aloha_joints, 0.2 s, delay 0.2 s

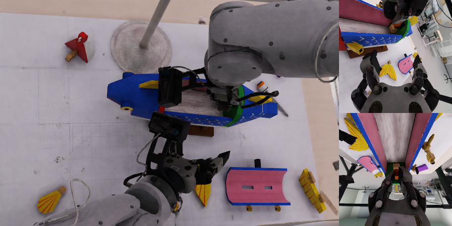R joints 7 -84 -45 -77 -2 -10 64, 379 -127 139, -3 -30 -95, 99 -10 0, 10. L joints 69 -66 -9 -86 21 9 18, 279 -87 123, 58 -73 -36, -43 -65 62, 89. Camera 147 199 852, 26 -28 -92, -8 -96 27
[1.204, -1.151, -0.165, -1.499, 0.363, 0.165, 0.316, 0.74, 0.122, -1.460, -0.792, -1.345, -0.028, -0.183, 1.111, 0.08]

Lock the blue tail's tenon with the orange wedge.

[1.204, -1.150, -0.166, -1.501, 0.362, 0.165, 0.315, 0.74, 0.077, -1.480, -0.807, -1.294, -0.046, -0.184, 1.094, 0.00]
